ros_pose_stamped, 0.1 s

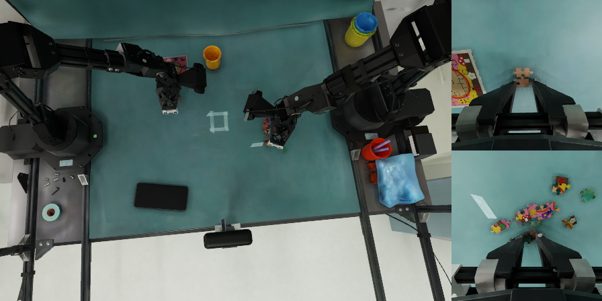R -35 -194 14, 0 0 -100, 91 -42 0, 16. L 108 137 15, 0 0 -100, -100 3 0, 23. Camera -271 -8 861, 21 -1 -98, -10 -100 -1
right_pose: {position: {x: -0.0353, y: -0.1940, z: 0.0145}, orientation: {x: 0.842, y: 0.540, z: 0.001, w: 0.002}}
right_gripper: {position: 0.0158}
left_pose: {position: {x: 0.1075, y: 0.1371, z: 0.0149}, orientation: {x: 0.697, y: -0.717, z: 0.000, w: 0.002}}
left_gripper: {position: 0.0232}

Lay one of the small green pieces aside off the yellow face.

right_pose: {position: {x: -0.0350, y: -0.1929, z: 0.0270}, orientation: {x: 0.842, y: 0.540, z: 0.002, w: -0.001}}
right_gripper: {position: 0.0098}
left_pose: {position: {x: 0.1066, y: 0.1363, z: 0.0148}, orientation: {x: 0.697, y: -0.717, z: 0.000, w: 0.002}}
left_gripper: {position: 0.0199}
